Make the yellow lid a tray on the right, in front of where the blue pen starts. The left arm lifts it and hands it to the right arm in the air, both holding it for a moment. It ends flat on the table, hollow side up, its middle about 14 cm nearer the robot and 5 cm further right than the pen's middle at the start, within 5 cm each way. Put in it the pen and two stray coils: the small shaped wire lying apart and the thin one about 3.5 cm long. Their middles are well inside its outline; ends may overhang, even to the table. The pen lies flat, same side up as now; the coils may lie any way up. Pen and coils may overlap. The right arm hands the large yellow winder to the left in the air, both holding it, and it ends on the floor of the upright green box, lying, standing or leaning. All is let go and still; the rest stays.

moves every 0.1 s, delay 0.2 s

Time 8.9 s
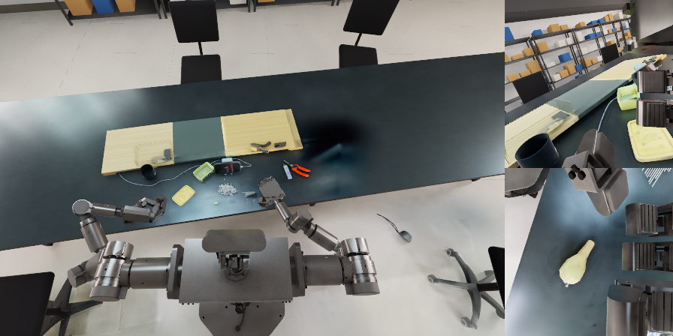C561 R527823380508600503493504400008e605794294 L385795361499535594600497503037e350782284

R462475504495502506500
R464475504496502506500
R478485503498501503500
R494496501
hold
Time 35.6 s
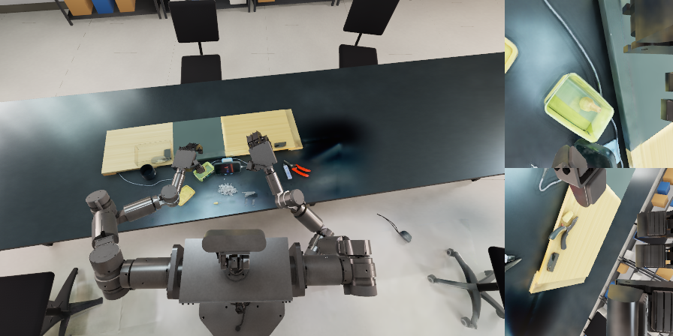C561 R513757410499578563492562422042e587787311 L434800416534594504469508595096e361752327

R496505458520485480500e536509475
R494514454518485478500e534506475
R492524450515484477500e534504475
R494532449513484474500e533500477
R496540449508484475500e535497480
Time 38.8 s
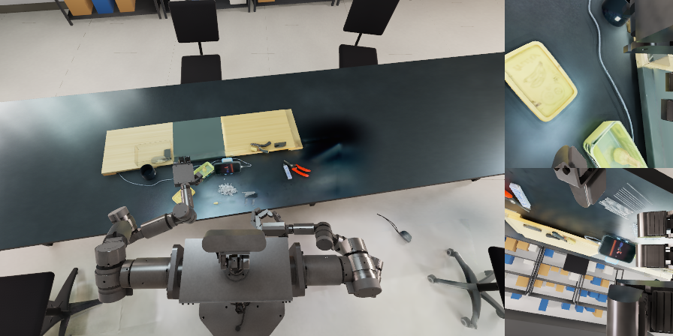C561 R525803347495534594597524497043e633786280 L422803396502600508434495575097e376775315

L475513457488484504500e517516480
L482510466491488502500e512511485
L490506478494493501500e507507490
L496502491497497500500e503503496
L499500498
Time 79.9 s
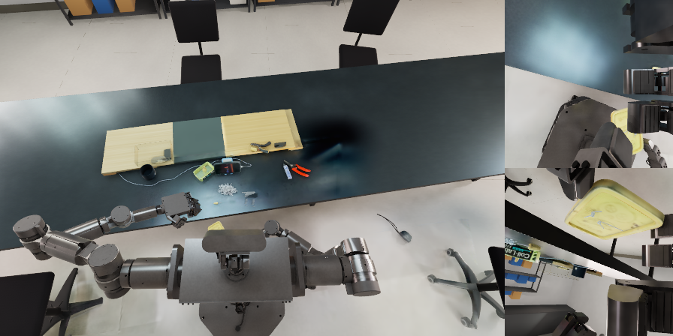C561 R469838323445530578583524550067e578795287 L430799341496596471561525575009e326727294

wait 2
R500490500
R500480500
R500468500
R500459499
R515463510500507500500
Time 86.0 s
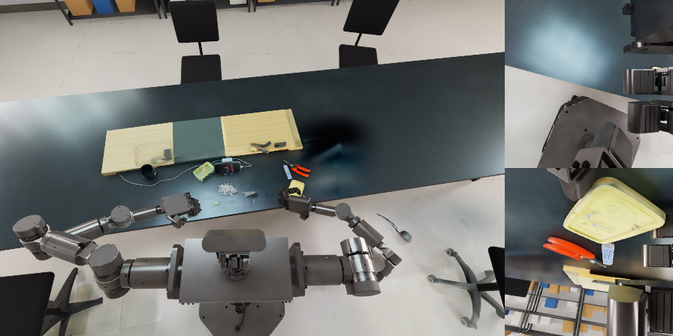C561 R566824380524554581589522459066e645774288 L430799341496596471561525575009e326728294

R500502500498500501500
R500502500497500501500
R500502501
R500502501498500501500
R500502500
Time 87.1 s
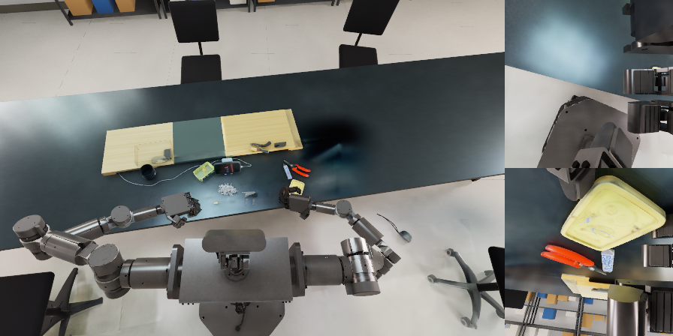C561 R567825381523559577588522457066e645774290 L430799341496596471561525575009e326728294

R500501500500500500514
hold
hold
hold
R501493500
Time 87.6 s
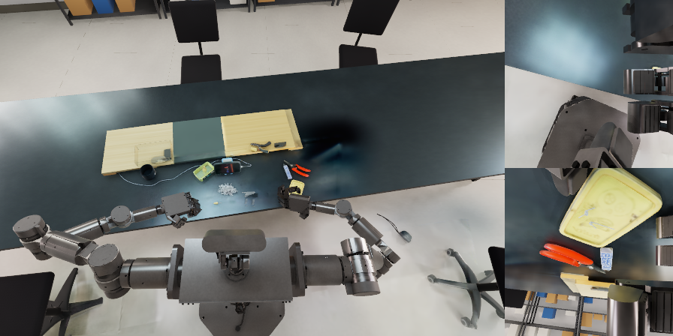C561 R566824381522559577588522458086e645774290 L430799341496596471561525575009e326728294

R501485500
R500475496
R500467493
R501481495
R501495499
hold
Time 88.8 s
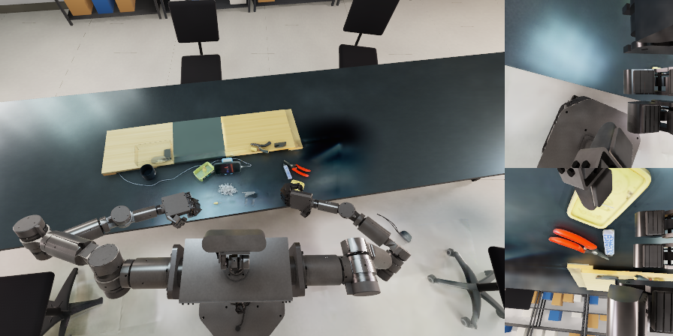C561 R566812380526562574583525451039e652765292 L430799341496596471561525575009e326728294

R498481513499515508500
R501478516500516508500
R501486510500509505500
R500497502
hold
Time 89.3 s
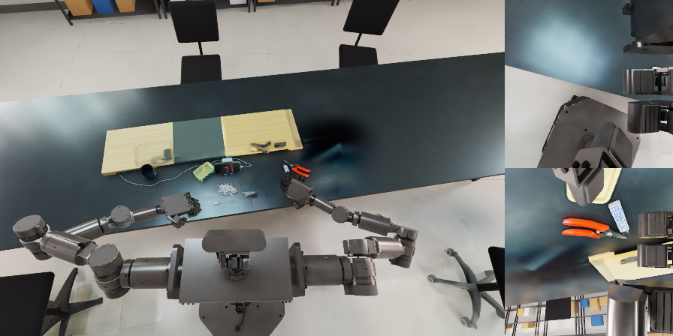C561 R565802387535568564562535429047e656751305 L430799341496596471561525575009e326728294

hold
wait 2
R500499503500501501500e499500502
R500497511501505503500e495506504
R501494523502509506500e490515505
R502493532503513509500e485522506
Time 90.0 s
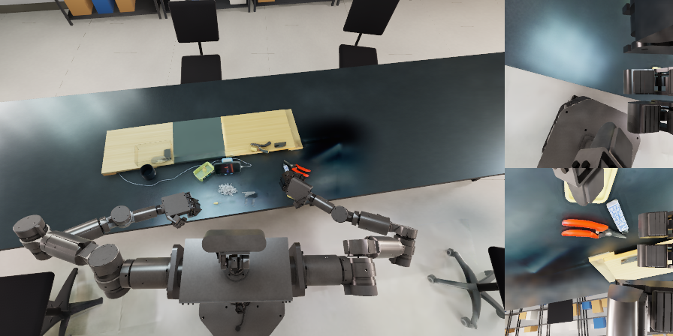C561 R565801388535569563559536428047e655752306 L430799341496596471561525575009e326728294

R504490540504517512500e479526509
R505490543504520515500e473529511
R507490545504523516500e466532512
R507492544503524518500e460532514
R507495540501525520500e454529515
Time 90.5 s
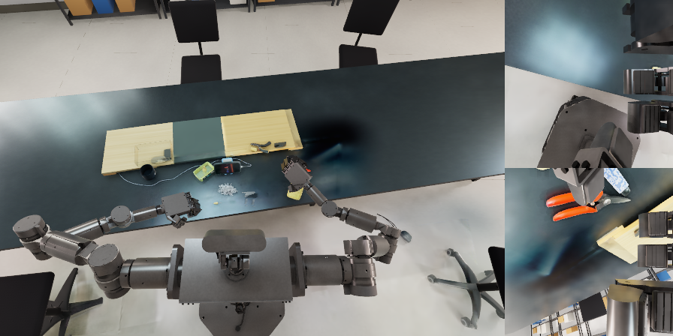C561 R567797408538573556527550417047e644764310 L430799341496596471561525575009e326728294

R506498534500526520500e449526516
R502504527498527521500e444522516
R497508518496526521500e441517516
R491512509494525520500e441511514
R486514501493523518500e443505513
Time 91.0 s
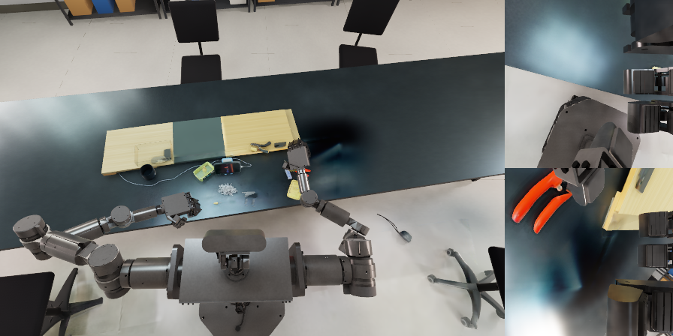C561 R570797426532587538467548419047e618778317 L430799341496596471561525575009e326728294

R480515494492521517500e444500510
R477514489492518515500e449497507
R475513485491515513500e455494505
R474510483492512511500e461492504
R477507483493510508500e468492503
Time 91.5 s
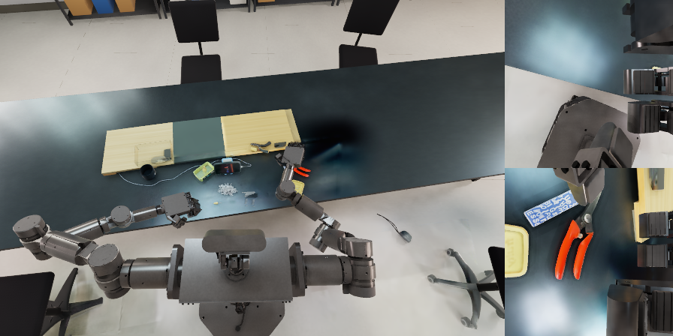C561 R562804424514598515426520435047e590779323 L430799341496596471561525575009e326728294

R482505487495507505500e476493502
R489502492497504503500e486496501
R496501497e495498500
hold
hold
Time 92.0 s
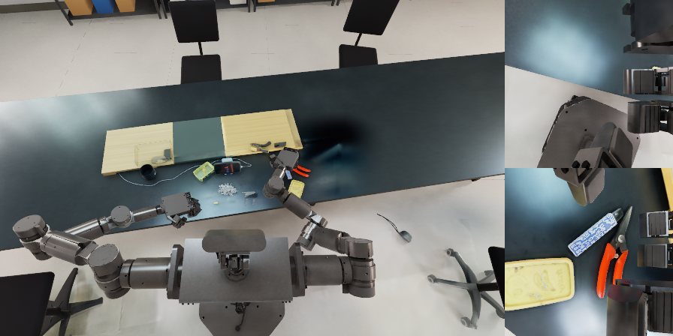C561 R553807418504600505417506445047e576776323 L430799341496596471561525575009e326728294

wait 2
R505516495498499498500e503505496
R514547485493498495500e508512489
R516555481492498494500e509513488
R509528489496499496500e504506494
R502506497
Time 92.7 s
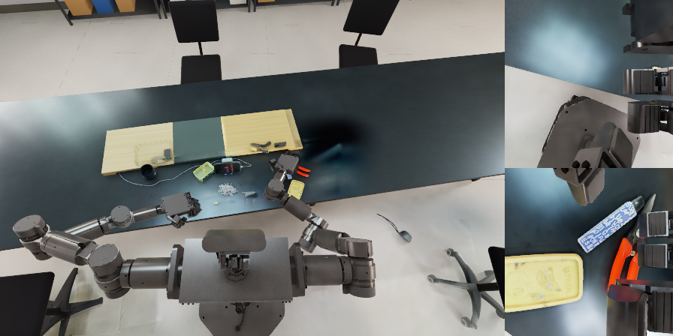C561 R556819414508600498418506443047e578778322 L430799341496596471561525575009e326728294

hold
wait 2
R500501500
R500502500
R500502500
R500503500
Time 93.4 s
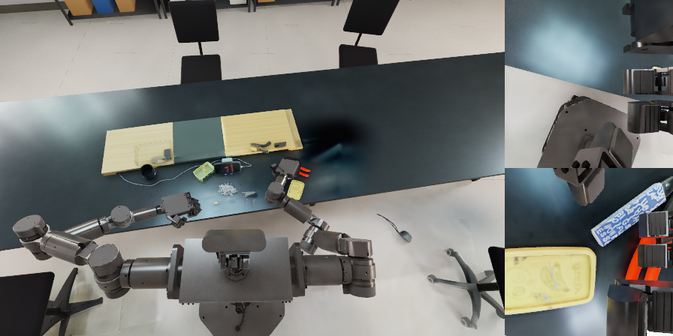C561 R558824412511599496418507443047e579780320 L430799341496596471561525575009e326728294

R500503500
R500502500
R500502500
R500502500
R500502500
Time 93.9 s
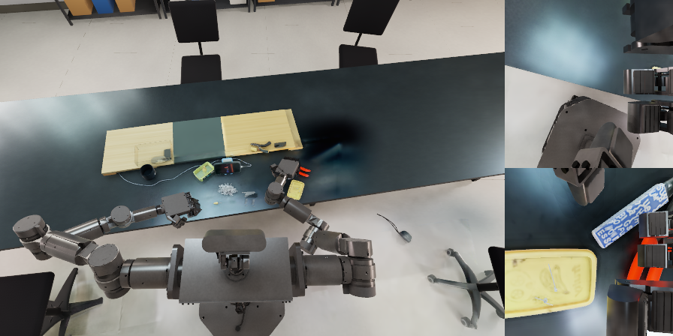C561 R558825413511599496418507443047e579780320 L430799341496596471561525575009e326728294

R500503500
R500503500
R500502500
R500500500
hold
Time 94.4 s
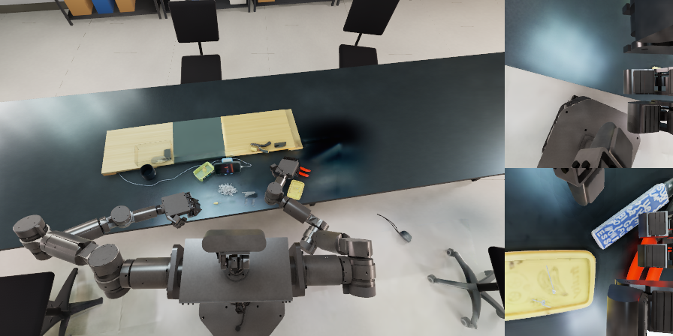C561 R558825413511599497418508443047e578780320 L430799341496596471561525575009e326728294

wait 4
R495500499
R488500497
R486500496
R486500496
R486500496
R486499496
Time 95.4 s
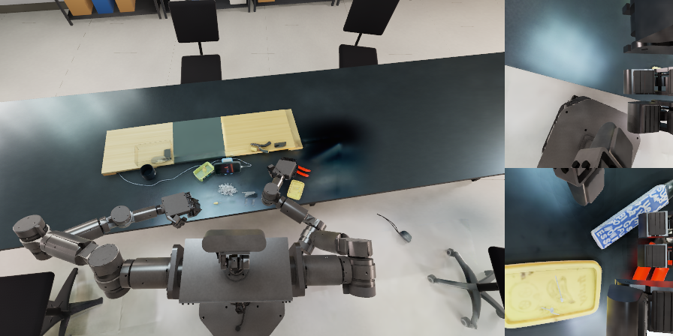C561 R554825412511599497418508443047e575779320 L430799341496596471561525575009e326728294

R486499496
R486500496
R486500496
R487500496
R492500498
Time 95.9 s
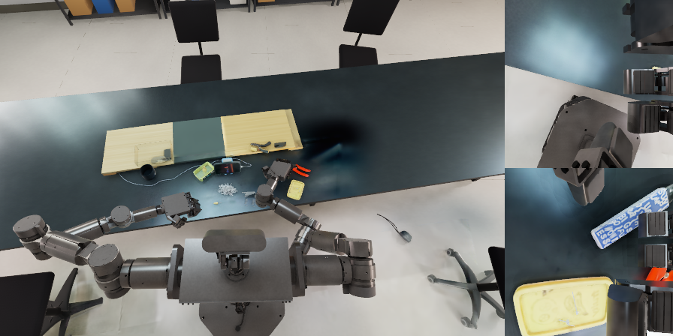C561 R546825410511599497418507443047e569777320 L430799341496596471561525575009e326728294

R497493500
R500487500
R500475500
R500467500
R500480500
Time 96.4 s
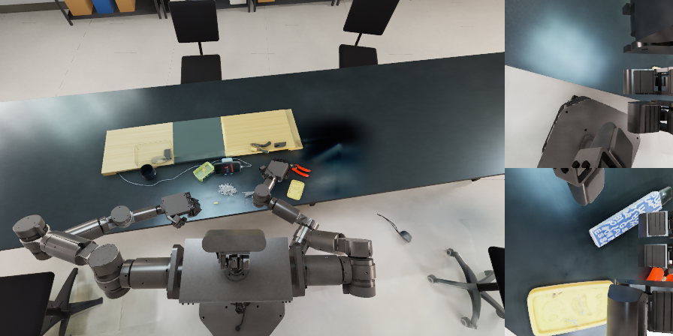C561 R543821409511599496418507443047e567776320 L430799341496596471561525575009e326728294

R500496500
hold
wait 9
R502504502501501501500e499499500
R505512508503503502500e496496502
R510521513504505503500e492493504
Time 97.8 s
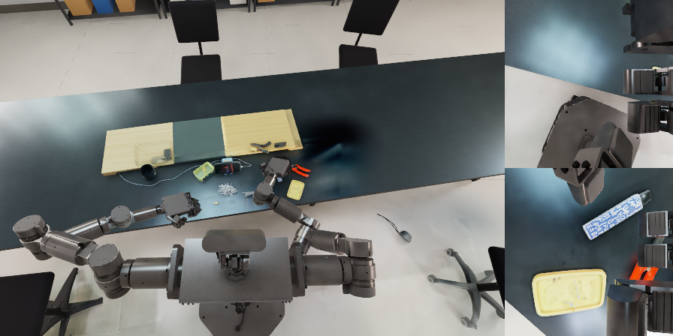C561 R543815409510599497418507443047e568776321 L430799341496596471561525575009e326728294

R511525513505506503500e491491504
R509525509504504503500e490491504
R505516505502502502500e495495502
R502506502e497497501
hold
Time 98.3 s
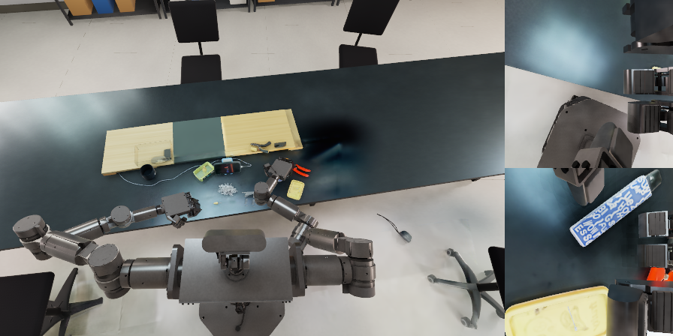C561 R548827414504600503413505450048e565773322 L430799341496596471561525575009e326728294

hold
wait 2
R500501501500500500491
R500502501500500500491
hold
R500502500
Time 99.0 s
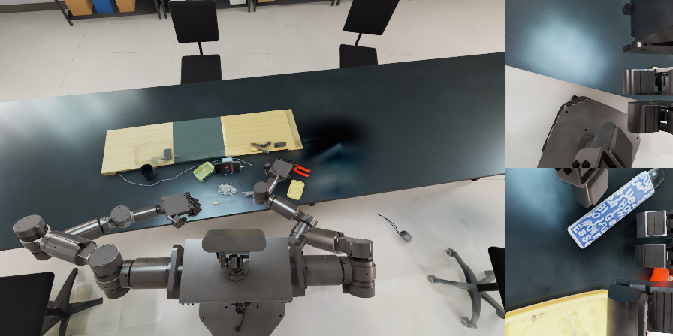C561 R548828414504600503413505451039e564772322 L430799341496596471561525575009e326728294

R500503500
R500502501
R500502501
R500503500
R500503500
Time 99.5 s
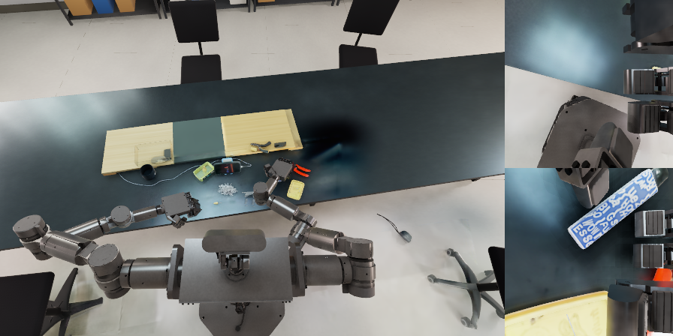C561 R548829414504600503413505451037e563771322 L430799341496596471561525575009e326728294

R500500500
hold
hold
hold
hold
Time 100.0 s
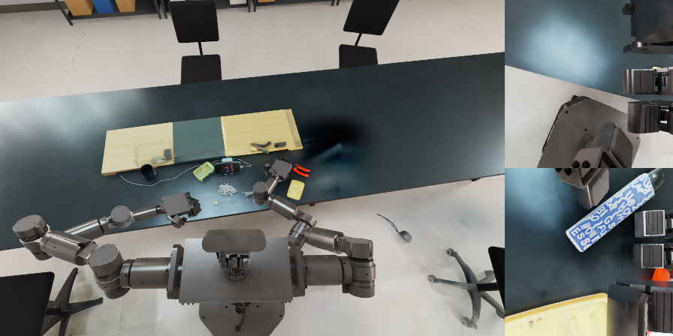C561 R548828415503600504413505451037e563771323 L430799341496596471561525575009e326728294

hold
hold
R500501500500500500471
R500503500500500500471
R500503500500500500507
R500502501
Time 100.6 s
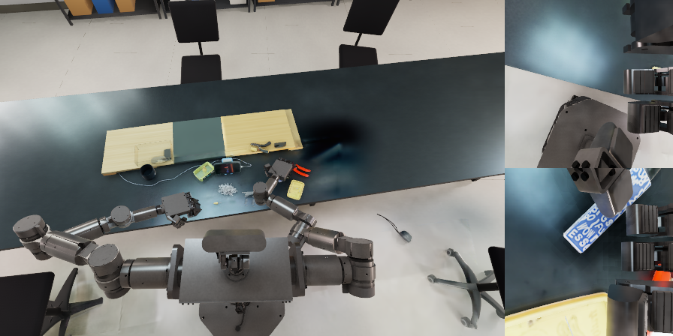C561 R548829415504600504413505451004e563771323 L430799341496596471561525575009e326728294

hold
hold
hold
hold
hold
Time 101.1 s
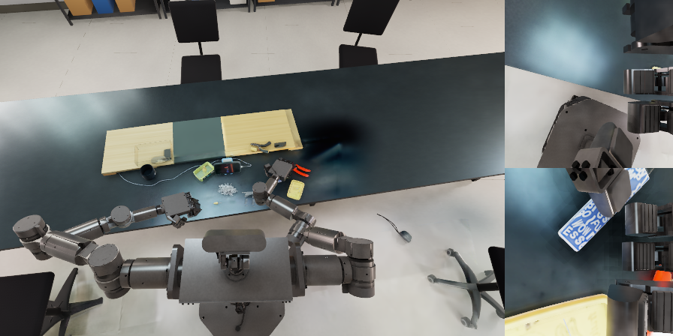C561 R548829415504600504413506451005e563771323 L430799341496596471561525575009e326728294

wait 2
R500494500
R500488500
R502472493
R503456487
R502473492
R501496499
hold
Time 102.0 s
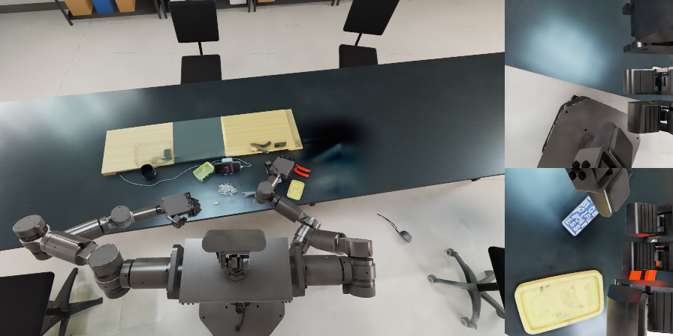C561 R548816412504600504413506450007e568776321 L430799341496596471561525575010e326728294

hold
hold
R498500499501500499538
R495500499501499499538
R495500499501499499516
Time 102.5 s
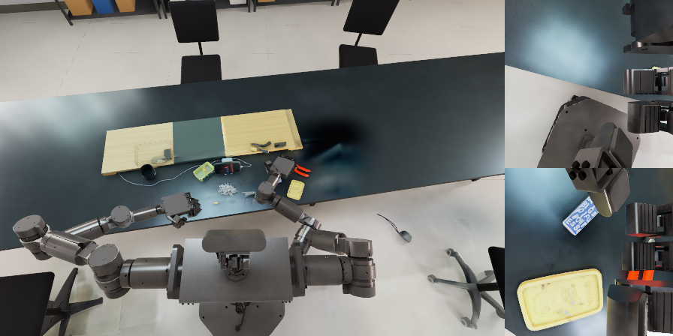C561 R549816412504600504413506451017e569776320 L430799341496596471561525575010e326728294

R496499499
R496499499501500499500
R496499499
R496499499500499499500
R497500500
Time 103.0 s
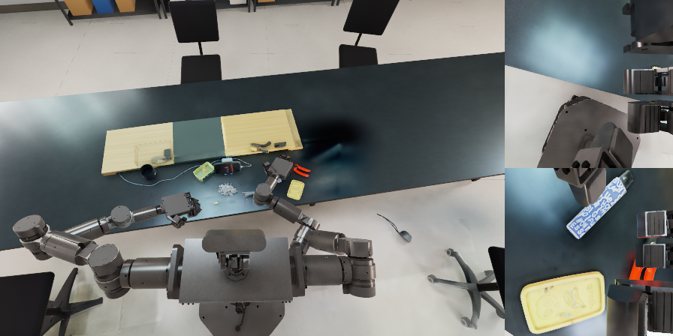C561 R547816411505600506414508450043e567776320 L430799341496596471561525575010e326728294

R498500500501500499500
R498499499
R497499499
R497500500500499499500
R498500500
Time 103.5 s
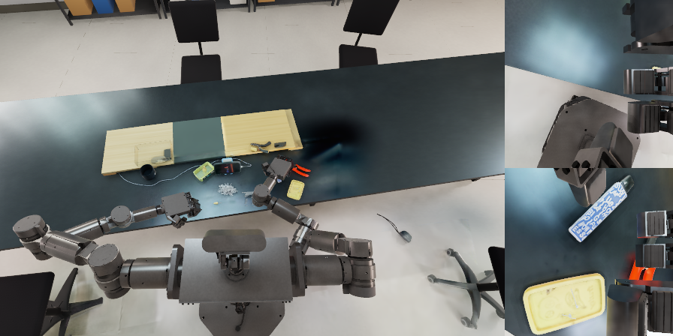C561 R545816411507600507414509450043e566776320 L430799341496596471561525575010e326728294

R498500499501500499500
R497499499
R497499500
R498500500501500499500
R498500499
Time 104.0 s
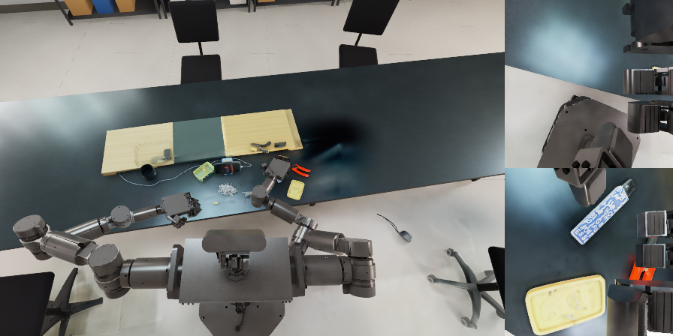C561 R544816410508599507415511449043e565775320 L430799341496596471561525575010e326728294

hold
hold
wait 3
R500503502e500500500
R503512505e498497502
R506521507e498496503
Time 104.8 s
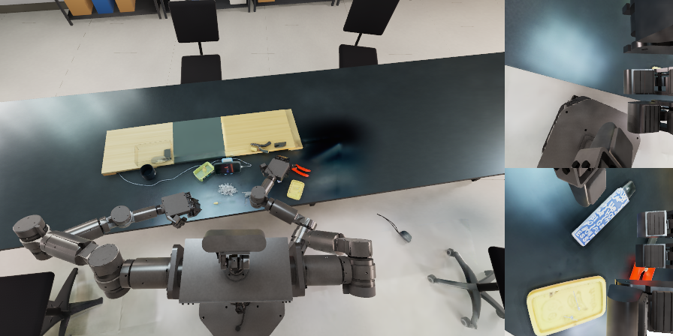C561 R543816410509599508415512449043e564775320 L430799341496596471561525575010e326728294

R508525506e496494504
R507524504e496494503
R505517502499499499500e497496502
R501506500e500499501
hold
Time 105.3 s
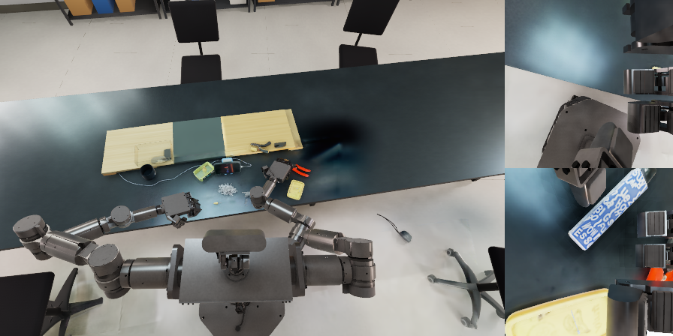C561 R546827413509599508415512449043e562772321 L430799341496596471561525575010e326728294

hold
hold
hold
R500501500500500500492
R500502501500500500492
R500502500
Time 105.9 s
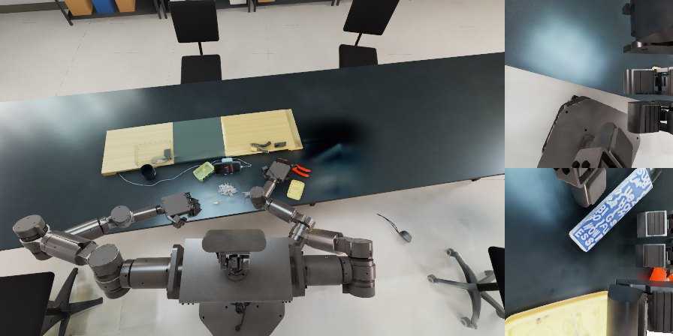C561 R546828413509599508415512448042e562772321 L430799341496596471561525575010e326728294

R500502500
R500502500
R500502500
R500500500
R500500500
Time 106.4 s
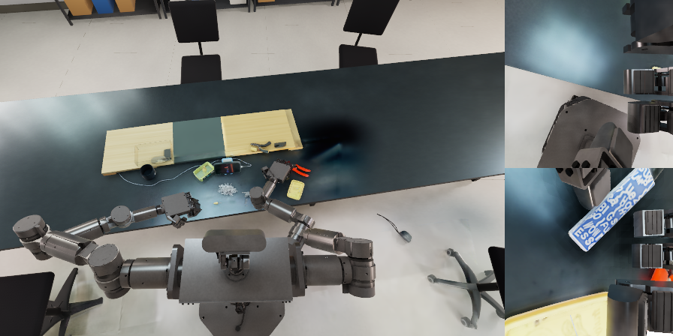C561 R547829413510599508415512449033e561771321 L430799341496596471561525575010e326728294

hold
hold
hold
hold
R500501500
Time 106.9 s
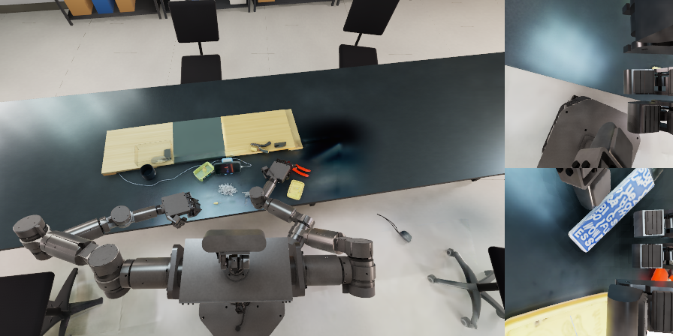C561 R546829413509599508415512449033e561771321 L430799341496596471561525575010e326728294

R500502500
R500500500
R500500500
hold
hold
hold
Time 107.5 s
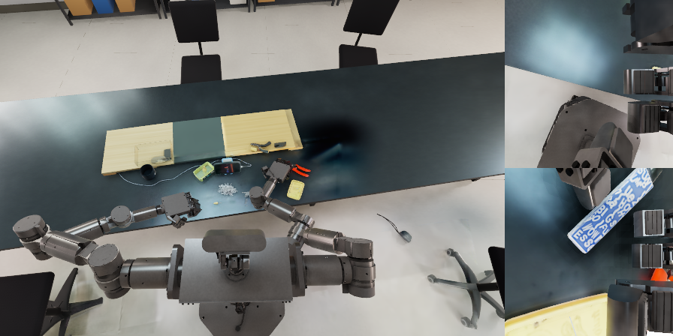C561 R546829413509599508415512449033e561771322 L430799341496596471561525575010e326728294

hold
R500501500500500500475
R500502500500500500475
R500502500
R500502500
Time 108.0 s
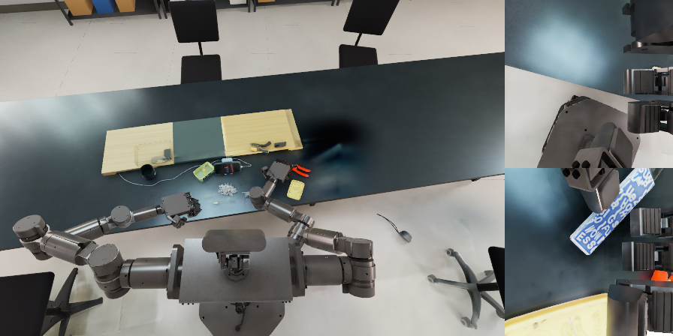C561 R546829413510599509415513448015e561770322 L430799341496596471561525575010e326728294

hold
hold
hold
hold
hold
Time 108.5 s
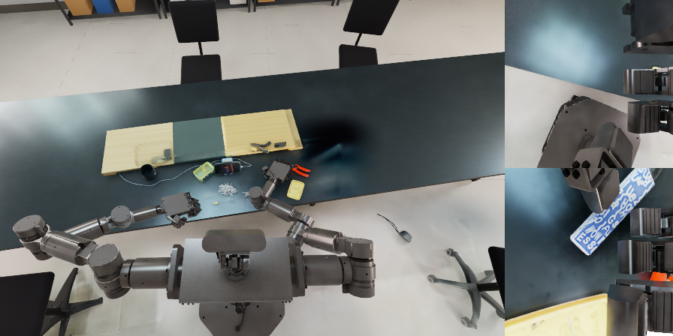C561 R546829414510599509415513449013e561770322 L430799341496596471561525575010e326728294

hold
R500495500
R500489500
R502472493
R503456487
R502474492
R501496499
R501501500
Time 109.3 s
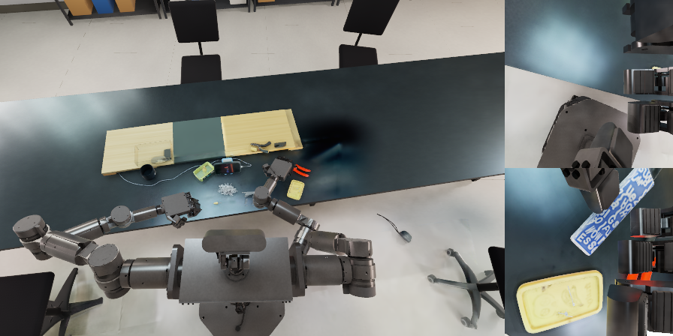C561 R547816411510599508415513448013e568777319 L430799341496596471561525575010e326728294

hold
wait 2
R515507489500505500500e505507494
R549520464500516500500e518520482
R572529442500524500500e527529471
R559523448500520499500e523523475
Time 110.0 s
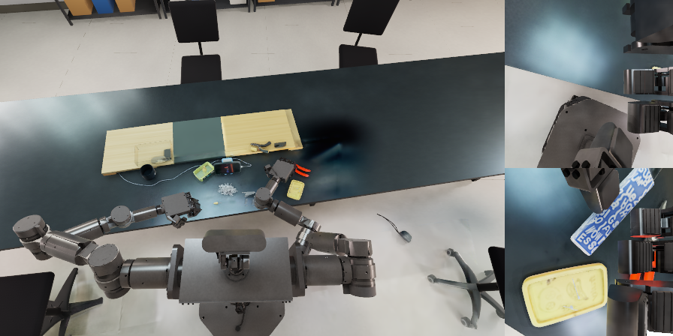C561 R552818406509599508412512454013e570779317 L430799341496596471561525575010e326728294

R525510476500509499500e510509489
R505502495
hold
hold
hold
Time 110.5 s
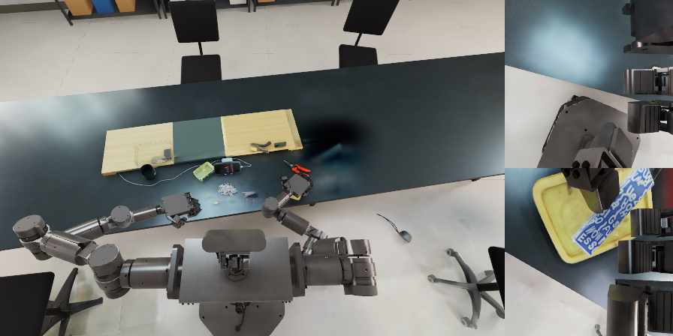C561 R572826391511599505404512475013e578787310 L430799341496596471561525575010e326728294

R500501500
R500502500
hold
R500502500
R500503500
R500502500e496502494
R500502500e496502493
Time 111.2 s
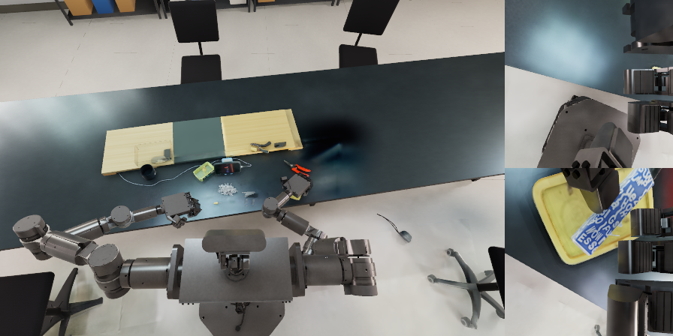C561 R571827391511599505404512475013e578787309 L430799341496596471561525575010e326728294

R500503500
R500502500
R500502500
R500503500
R500503500
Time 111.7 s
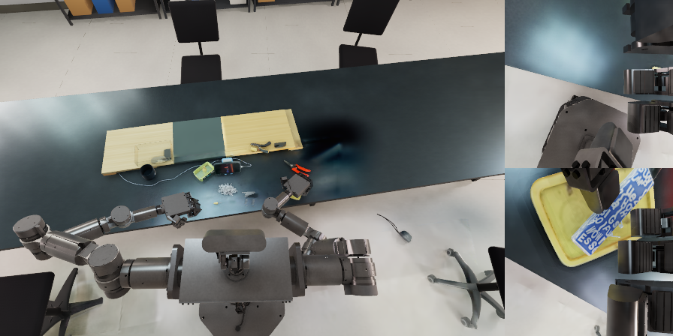C561 R571827391511599506404513475013e576787308 L430799341496596471561525575010e326728294

R500502500
R500500500
hold
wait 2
R500499500500500500528
R500498500500500500528
